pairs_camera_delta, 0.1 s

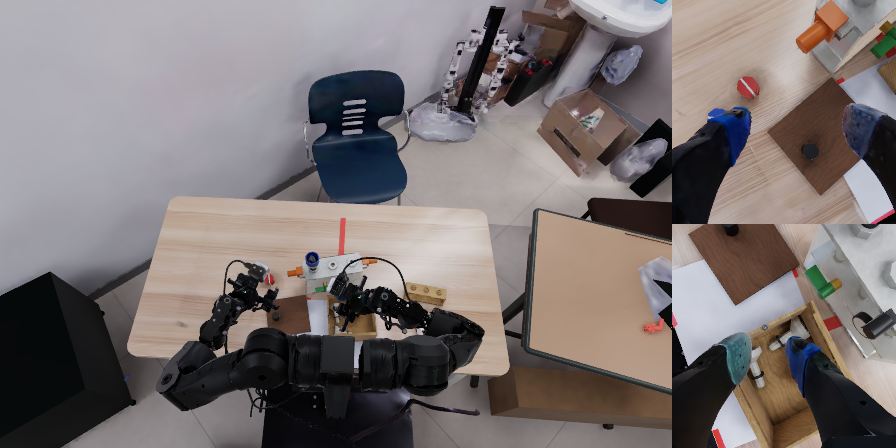R 1 226 1179, -57 17 80, 39 -80 46, 22. L -202 179 1214, 34 -17 92, 87 43 -24, 59. Camera 1324, 1 -50 -86

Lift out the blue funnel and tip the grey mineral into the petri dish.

R: position x=-7 y=-18 z=+14 rotation rx=+4.8 ry=-2.5 rz=+7.9 grip=+1 | L: position x=+0 y=+0 z=+0 grip=-1
